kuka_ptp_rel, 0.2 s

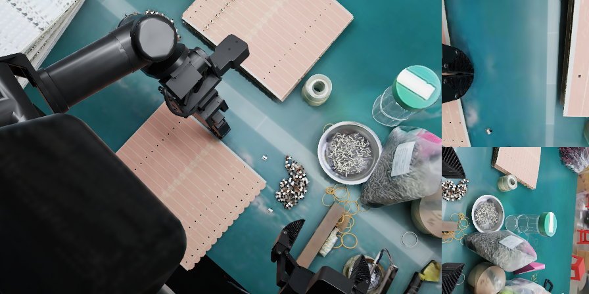R joints 60 -14 -4 -144 -10 25 0, 260 -229 221, 80 12 -59, 16 -99 0, 105. L joints -12 11 -19 -78 71 73 38, 308 58 18, -1 -34 -94, -2 -94 34, 0. Camera 133 -92 1158, 13 11 -99, 65 -76 0

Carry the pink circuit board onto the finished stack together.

R: PTP_REL {A1 3.56, A2 -2.79, A3 4.69, A4 10.97, A5 11.30, A6 -20.48, A7 -1.16}
R: GRIP(95.3)
L: PTP_REL {A1 1.31, A2 -1.55, A3 5.04, A4 -4.06, A5 6.48, A6 5.15, A7 9.40}
